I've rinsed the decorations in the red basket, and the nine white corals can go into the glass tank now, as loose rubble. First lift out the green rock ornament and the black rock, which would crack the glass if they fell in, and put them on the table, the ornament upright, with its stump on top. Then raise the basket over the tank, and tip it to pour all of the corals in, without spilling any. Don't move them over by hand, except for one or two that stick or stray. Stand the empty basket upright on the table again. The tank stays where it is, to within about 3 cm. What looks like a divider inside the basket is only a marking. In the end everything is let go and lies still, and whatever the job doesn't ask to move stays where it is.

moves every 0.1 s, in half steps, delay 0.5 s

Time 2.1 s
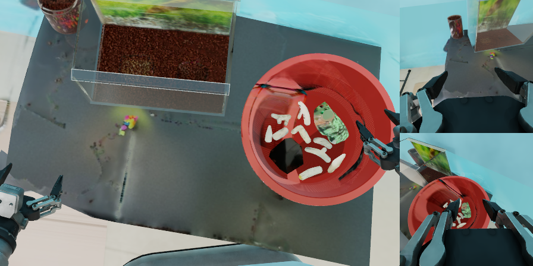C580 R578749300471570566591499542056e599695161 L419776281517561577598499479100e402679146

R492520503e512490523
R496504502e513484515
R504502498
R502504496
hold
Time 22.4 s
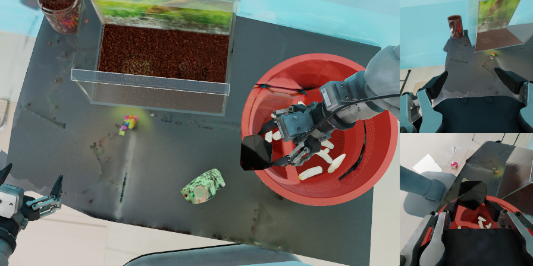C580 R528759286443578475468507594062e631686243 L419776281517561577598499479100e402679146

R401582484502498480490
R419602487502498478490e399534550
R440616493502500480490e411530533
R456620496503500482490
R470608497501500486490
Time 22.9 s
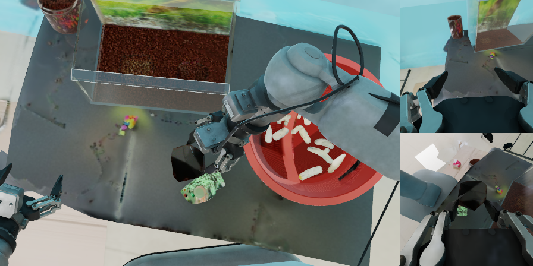C580 R495764282451582471457506590062e609704259 L419776281517561577598499479100e402679146

R475590492499500492490
R484562497
R490540495
R494518499
R496506498e493508489
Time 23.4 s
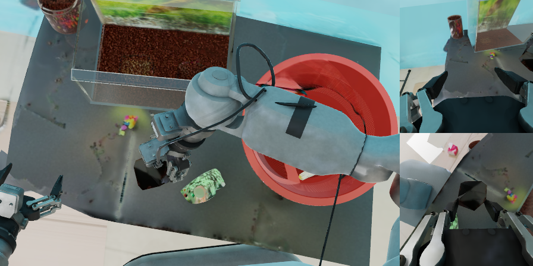C580 R477790280465590474458510590062e587713268 L419776281517561577598499479100e402679146

Re495508492
R496498496
hold
hold
hold
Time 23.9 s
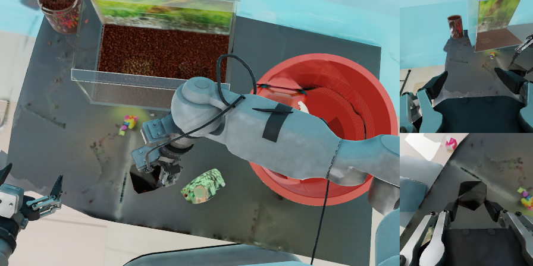C580 R474802279468591474458511590062e580717267 L419776281517561577598499479100e402679146

hold
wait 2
R498500500500500500523
R498500500500500500523
R500500500500500500519
R502502500500500500506
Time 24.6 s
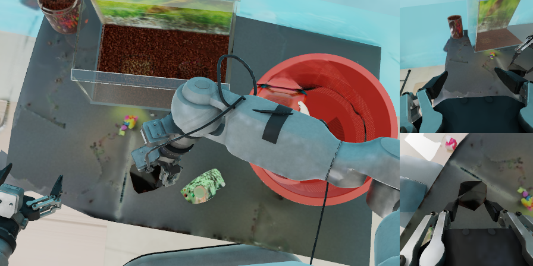C580 R474802279467591474458511590062e579717266 L419776281517561577598499479100e402679146

hold
hold
hold
R510488499
R518474500
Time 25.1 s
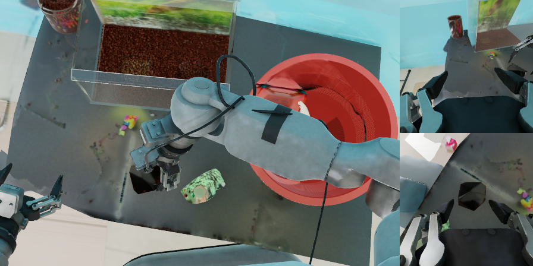C580 R473802279467591474458511590083e579717266 L419776281517561577598499479100e402679146

R538440499500500502500
R550414498499500506500
R566396502503500512500
R577390496505500516500
R591400494506500519500
R597412488508498521500
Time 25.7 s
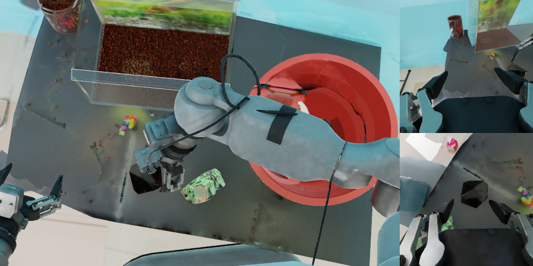C580 R476798278468591473458512590083e584716265 L419776281517561577598499479100e402679146

R609428489508500521500
R617440488510500519500
R625456488513502515500
R628466487513502515500
R632476485513502511500e575348418
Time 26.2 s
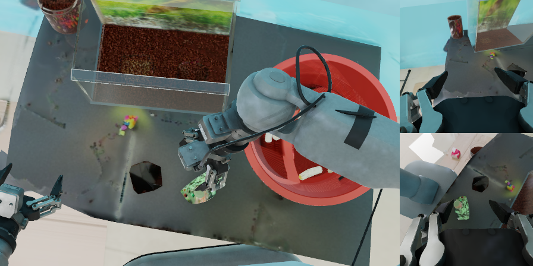C580 R497774277456587475457505590083e609704257 L419776281517561577598499479100e402679146

R636482487515502507500e553332438
R634486485514500505500
R638492483514500501500
R638498485512502501500
R638504479508502501500
